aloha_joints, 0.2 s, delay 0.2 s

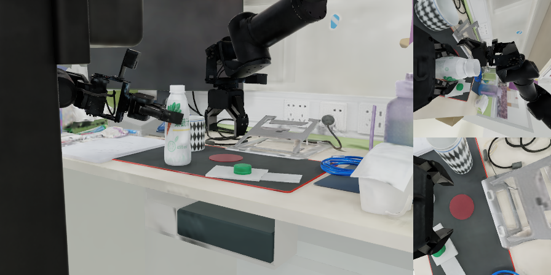R joints -58 -29 101 -94 -146 1 -68, 344 -53 62, 0 0 -100, -26 -97 0, 101. L joints 37 18 -20 -109 -7 -10 -27, 234 4 120, 55 -79 -25, -82 -57 -1, 57. Camera -600 -714 267, 78 60 -18, 61 -80 0
[0.654, 0.320, -0.353, -1.897, -0.116, -0.175, -0.463, 0.54, -1.007, -0.507, 1.754, -1.638, -2.548, 0.015, -1.182, 0.94]

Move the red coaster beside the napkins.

[0.654, 0.320, -0.353, -1.897, -0.116, -0.175, -0.463, 0.16, -0.946, -0.421, 1.798, -1.436, -2.511, 0.060, -1.061, 0.94]
